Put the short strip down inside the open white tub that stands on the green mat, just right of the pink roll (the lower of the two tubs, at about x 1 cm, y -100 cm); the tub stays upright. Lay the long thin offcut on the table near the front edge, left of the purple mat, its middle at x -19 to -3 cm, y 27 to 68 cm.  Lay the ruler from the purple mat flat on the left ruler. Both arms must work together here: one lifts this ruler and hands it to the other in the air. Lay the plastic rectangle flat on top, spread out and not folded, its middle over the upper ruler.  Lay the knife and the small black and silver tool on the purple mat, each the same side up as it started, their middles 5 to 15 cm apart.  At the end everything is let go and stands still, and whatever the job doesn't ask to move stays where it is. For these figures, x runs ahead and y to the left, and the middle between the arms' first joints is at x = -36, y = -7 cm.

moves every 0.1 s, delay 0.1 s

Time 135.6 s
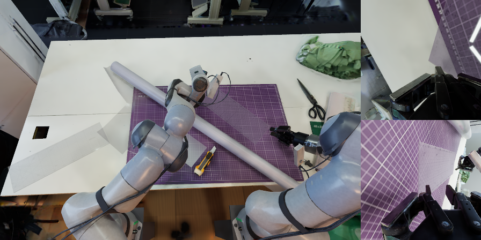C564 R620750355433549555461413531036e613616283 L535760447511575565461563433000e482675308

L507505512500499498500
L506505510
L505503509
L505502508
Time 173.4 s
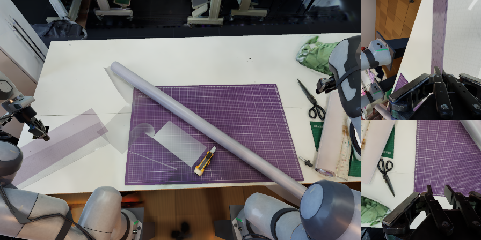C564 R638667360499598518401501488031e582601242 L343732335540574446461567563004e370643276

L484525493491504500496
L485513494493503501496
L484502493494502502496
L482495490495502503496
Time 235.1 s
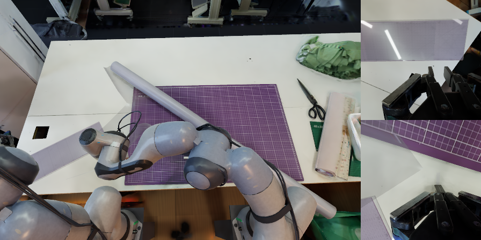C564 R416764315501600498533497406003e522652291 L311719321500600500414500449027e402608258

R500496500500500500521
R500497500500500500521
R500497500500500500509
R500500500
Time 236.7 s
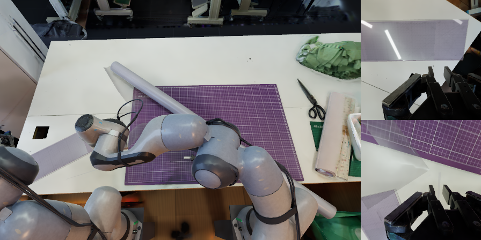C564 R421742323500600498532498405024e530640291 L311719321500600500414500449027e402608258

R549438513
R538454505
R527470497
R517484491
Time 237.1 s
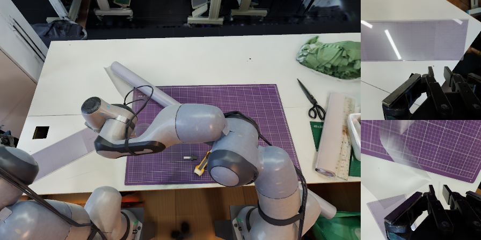C564 R430729329501600499531499405024e537631290 L311719321500600500414500449027e402608258

R511492488
R508493489
R507491492
R507490494
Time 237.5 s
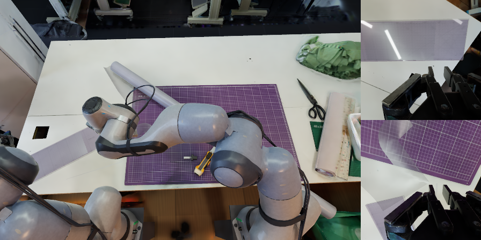C564 R431729327501600498532497405024e539629289 L311719321500600500414500449027e402608258

R506490497
R505493499
R503497500
hold
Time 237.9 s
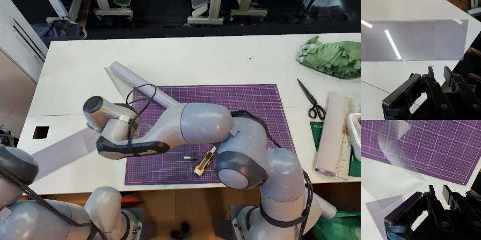C564 R433726326501600498533498406024e541627288 L311719321500600500414500449027e402608258

R498503500
R497503500
R496502501
R496502501
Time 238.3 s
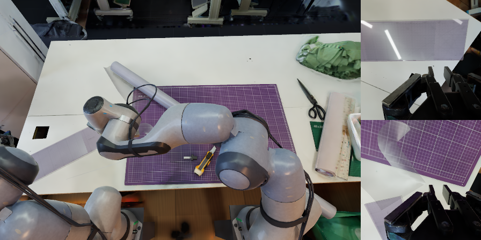C564 R434726326502600498533498406024e541627288 L311719321500600500414500449027e402608258

R496502501
R496502501
R496502501
R496502501
R497501501
R497501501
R497500501
R498499501
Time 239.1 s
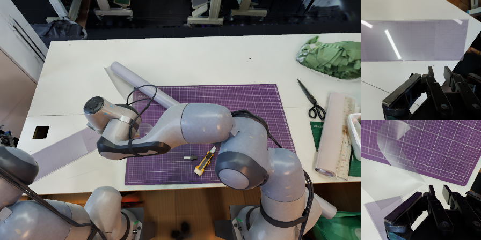C564 R433727326501600498533497406024e541627288 L311719321500600500414500449027e402608258

R498499501
R499499501
hold
hold
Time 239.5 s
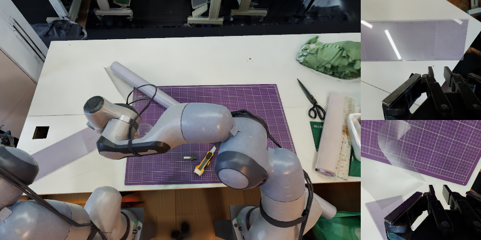C564 R433727326501600498533498406024e541627288 L311719321500600500414500449027e402608258

hold
hold
hold
hold
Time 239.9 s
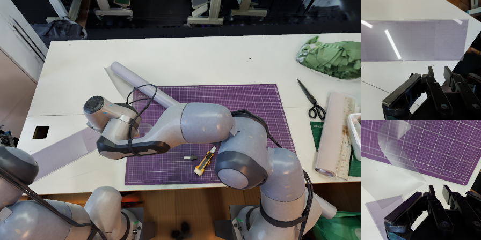C564 R433727326501600498533497406024e541627288 L311719321500600500414500449027e402608258

hold
hold
hold
hold
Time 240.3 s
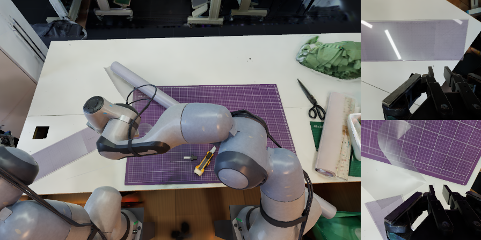C564 R433727326501600498533497406024e541627288 L311719321500600500414500449027e402608258

hold
hold
hold
hold
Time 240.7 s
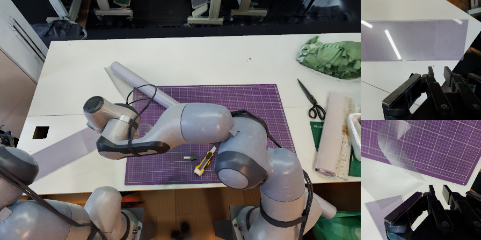C564 R433727326501600498533497406024e541627288 L311719321500600500414500449027e402608258

done
